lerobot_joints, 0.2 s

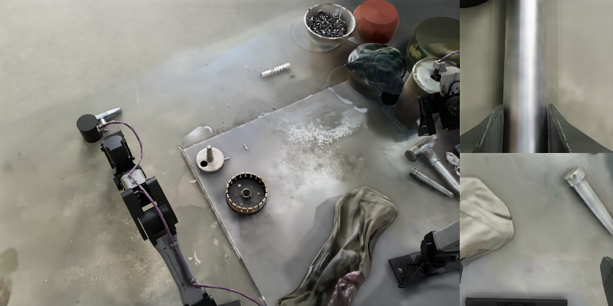R joints -11 86 110 -87 -6 -10, 279 -373 307, 46 2 -89, 1 -100 -2, 87. L joints 16 139 93 22 1 2, 612 509 10, 87 23 -43, 25 -97 -2, 25. Camera -193 311 1219, 50 -13 -86, -24 -97 0
{"right_j1.pos": -10.7, "right_j2.pos": 86.2, "right_j3.pos": 109.7, "right_j4.pos": -86.6, "right_j5.pos": -6.1, "right_j6.pos": -9.9, "right_grip.pos": 100, "left_j1.pos": 16.5, "left_j2.pos": 139.5, "left_j3.pos": 92.6, "left_j4.pos": 21.5, "left_j5.pos": 1.3, "left_j6.pos": 1.9, "left_grip.pos": 29}

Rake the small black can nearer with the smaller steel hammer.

{"right_j1.pos": -10.7, "right_j2.pos": 86.2, "right_j3.pos": 109.7, "right_j4.pos": -86.6, "right_j5.pos": -6.1, "right_j6.pos": -9.9, "right_grip.pos": 100, "left_j1.pos": 17.0, "left_j2.pos": 130.6, "left_j3.pos": 83.1, "left_j4.pos": 25.7, "left_j5.pos": 1.7, "left_j6.pos": 2.7, "left_grip.pos": 0}
